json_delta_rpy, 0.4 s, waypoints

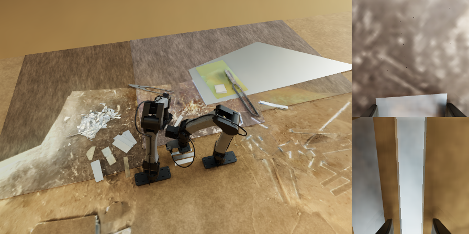R 113 -5 8, 1 1 -100, 100 -1 1, 28. L 318 62 13, 0 0 -100, 64 -77 0, 45. Camera -450 184 1130, 58 -15 -80, -24 -97 0

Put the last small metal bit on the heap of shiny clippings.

{"right": {"position": {"x": 12.1, "y": 22.1, "z": 50.4}, "rotation": {"roll": 8.1, "pitch": -4.5, "yaw": -0.3}}, "left": {"position": {"x": 14.7, "y": -5.7, "z": 46.8}, "rotation": {"roll": -2.5, "pitch": -5.7, "yaw": 0.1}, "grip": 0.42}}
